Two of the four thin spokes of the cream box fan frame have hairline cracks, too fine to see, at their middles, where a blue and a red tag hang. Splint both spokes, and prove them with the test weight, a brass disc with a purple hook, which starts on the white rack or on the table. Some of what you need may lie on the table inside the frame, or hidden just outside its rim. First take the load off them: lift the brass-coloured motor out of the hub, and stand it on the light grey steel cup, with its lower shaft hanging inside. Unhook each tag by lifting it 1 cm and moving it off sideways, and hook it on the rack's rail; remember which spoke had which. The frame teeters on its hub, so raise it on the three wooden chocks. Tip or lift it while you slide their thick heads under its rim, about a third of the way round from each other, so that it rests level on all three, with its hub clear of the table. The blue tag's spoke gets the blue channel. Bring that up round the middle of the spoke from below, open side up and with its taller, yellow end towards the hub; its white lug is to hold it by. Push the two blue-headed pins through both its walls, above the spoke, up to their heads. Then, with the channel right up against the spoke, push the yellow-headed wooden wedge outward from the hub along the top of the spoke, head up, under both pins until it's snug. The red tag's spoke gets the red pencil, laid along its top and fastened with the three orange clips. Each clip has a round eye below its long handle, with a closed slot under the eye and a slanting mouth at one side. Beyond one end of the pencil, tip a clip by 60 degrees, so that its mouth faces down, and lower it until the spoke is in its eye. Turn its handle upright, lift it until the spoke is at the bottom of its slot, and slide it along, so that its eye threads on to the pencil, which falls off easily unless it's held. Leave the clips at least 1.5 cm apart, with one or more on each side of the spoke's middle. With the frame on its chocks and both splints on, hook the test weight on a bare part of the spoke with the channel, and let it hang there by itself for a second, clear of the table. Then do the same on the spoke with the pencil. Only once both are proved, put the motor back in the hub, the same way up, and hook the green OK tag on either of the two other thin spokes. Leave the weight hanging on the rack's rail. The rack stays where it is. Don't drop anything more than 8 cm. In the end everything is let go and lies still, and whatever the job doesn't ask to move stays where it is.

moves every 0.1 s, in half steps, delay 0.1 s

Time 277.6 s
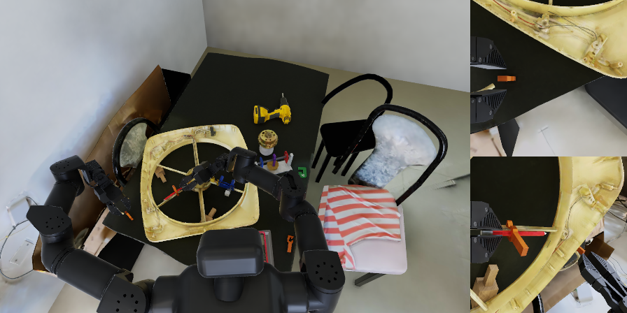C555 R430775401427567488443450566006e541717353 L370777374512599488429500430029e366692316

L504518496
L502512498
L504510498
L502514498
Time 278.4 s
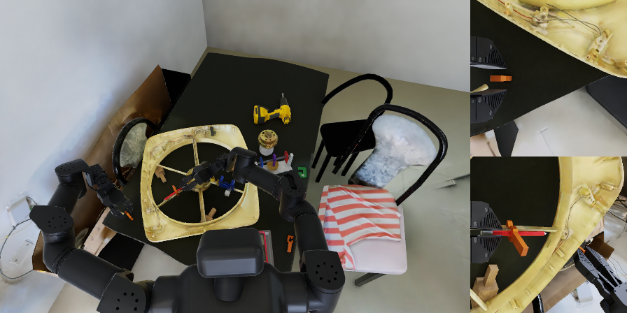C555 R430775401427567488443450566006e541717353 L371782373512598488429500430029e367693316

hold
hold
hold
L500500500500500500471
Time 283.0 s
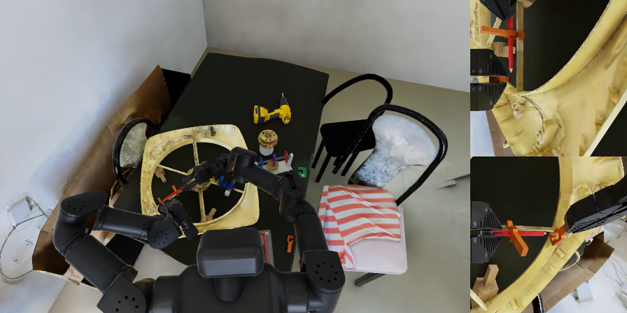C555 R430775401427567488443450566006e541717353 L415767378452568556424500435008e375687327

Le506494506
Le506494506
hold
hold
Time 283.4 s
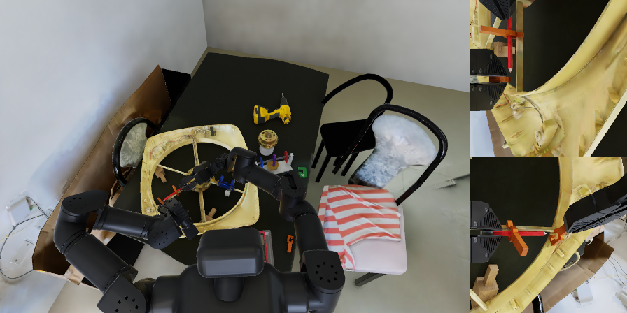C555 R430775401427567488443450566006e541717353 L414768378452568556424500435008e375686327

hold
L498504502
L494508504498502498493
L492510504
L492510504e512482509
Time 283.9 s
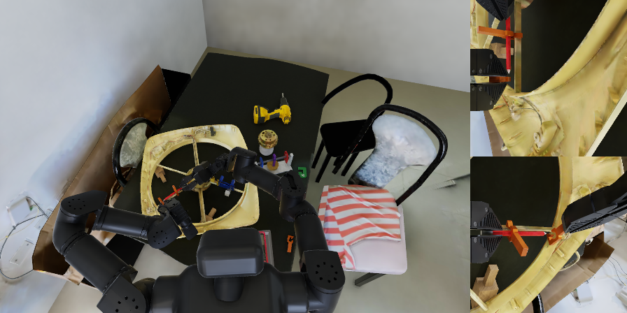C555 R430775401427567488443450566006e541717353 L414769378453569556423500436008e375685327

L496514504e519480519
L498508502
L496510500
L498514500
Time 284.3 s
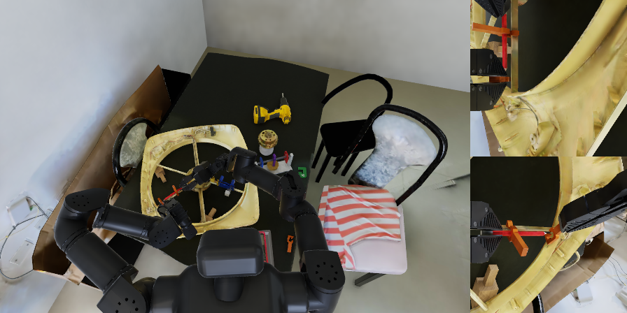C555 R430775401427567488443450566006e541717353 L414771379453569556424500436008e377683329

L498512500e517488515
L500512500e521484519
L500510500
L498512498
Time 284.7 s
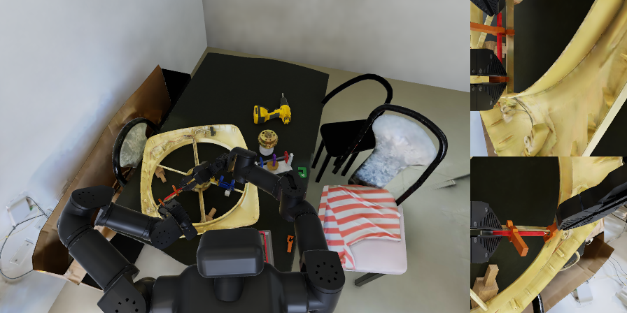C555 R430775401427567488443450566006e541717353 L414773379453569556424500436008e379682331

L498506500
Le508494504
Le508492504
hold
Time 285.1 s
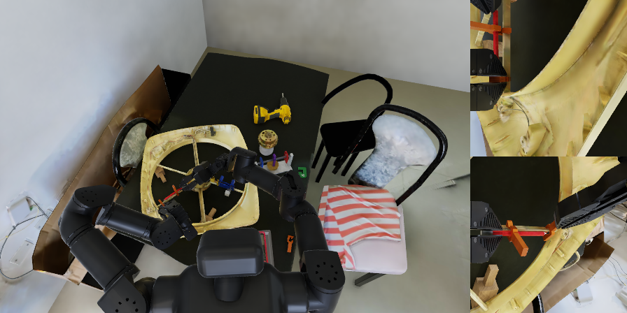C555 R430775401427567488443450566006e541717353 L413774379453569556424500435008e380682332

hold
hold
L500500500496500498493
L500498500492500496493
L500496504492498492493
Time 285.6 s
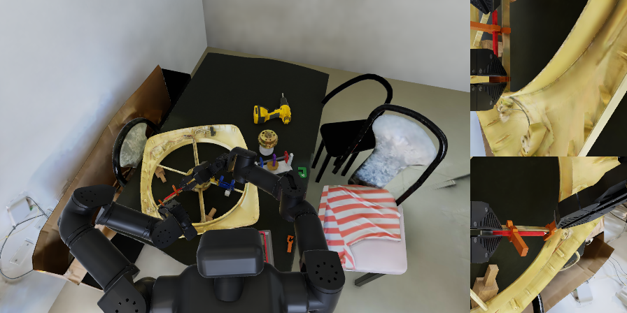C555 R430775401427567488443450566006e541717353 L413774379454571554424499436008e379681330

L498496504492498492493
L496496506488500489493e472488465
L496494508483500485493e466488454
L494494510483500483493
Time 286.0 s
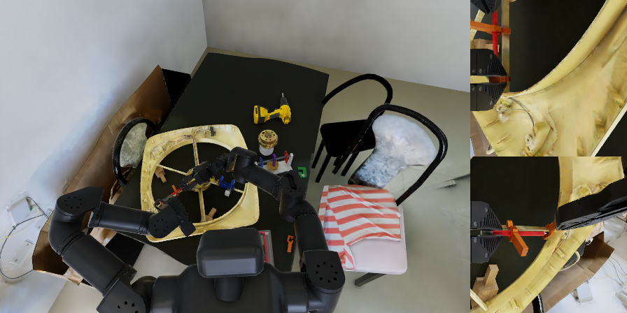C555 R430775401427567488443450566006e541717353 L413774379460579546424499436008e374680324

L494496510483498483493
L492496510481498483493
L492496510481498483493
L490498508483498483493
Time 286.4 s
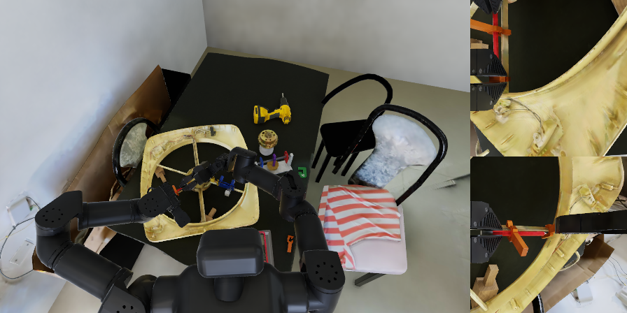C555 R430775401427567488443450566006e541717353 L413772381470589534423499436008e369679317

L490498508483498483493
L490498508481498483493
L490498510481498483493
L490500508481498483493
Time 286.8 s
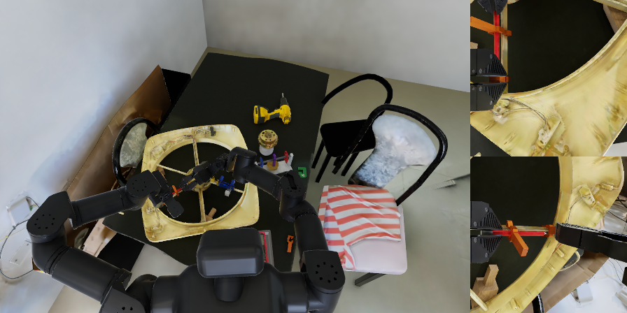C555 R430775401427567488443450566006e541717353 L412771382482596521423500436008e368679315

L490500508483498485493
L490500508483498485493
L490498508481498485493
L490498508481498485493
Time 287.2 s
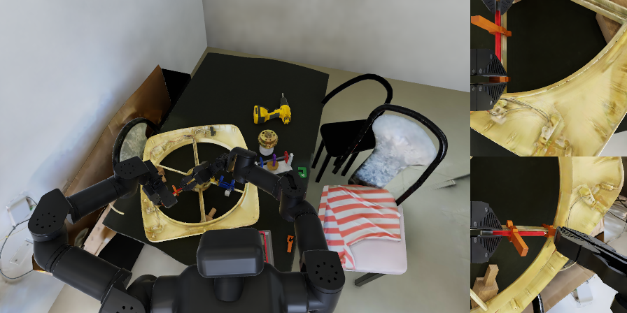C555 R430775401427567488443450566006e541717353 L411771383494600508424500435008e369679317

L490498508481498485493
L490498508481498483493
L490498510481500483493
L492498510481500485493
